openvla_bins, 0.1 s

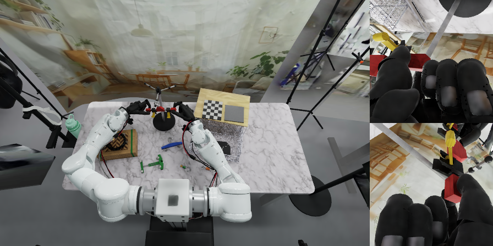R -69 -83 1196, -96 -25 -8, -18 84 -52, 14, tips 6 -130 191, 20 -144 183, 11 -119 113, 15 -111 103, 21 -115 97. L -224 -78 1262, 85 33 41, 7 -85 52, 23, tips -25 140 199, -19 161 199, -11 118 119, -7 115 105, 2 117 92. Camera 1289, -1 -52 -85

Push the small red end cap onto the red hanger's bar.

128 128 128 128 128 128 0 128 128 128 128 128 128 128 128 128 128 128 128 128 128 128 127 127 128 128 128 128 74 128 128 128 128 128 128 128 128 128 128 128 128 128 128 128
